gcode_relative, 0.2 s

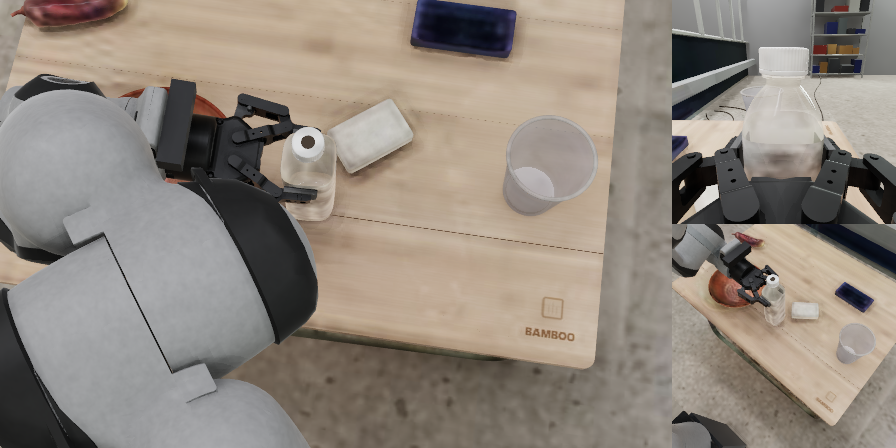R 472 91 143, 1 -99 -12, -100 -1 -2, 57. Camera 158 17 1047, 27 4 -96, 14 -99 0

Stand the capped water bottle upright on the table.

G91 G1 X0.0 Y0.0 Z0.0 A0.1 B-0.2 C0.2 S16.9
